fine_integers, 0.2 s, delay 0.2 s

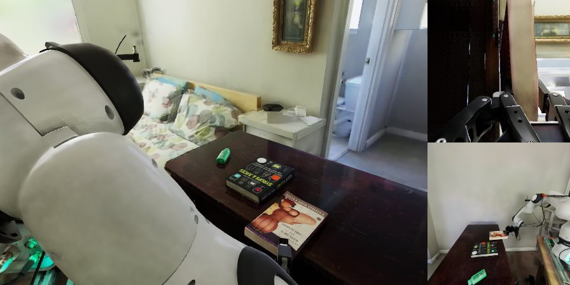R 517 -156 26, 48 88 -1, 1 0 100, 31. Camera 280 -536 520, 19 88 -43, 97 -24 -6
51659,-15637,2566,5025,19507,19385,3069

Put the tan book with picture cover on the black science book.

50357,-11015,8840,5947,18733,18742,3
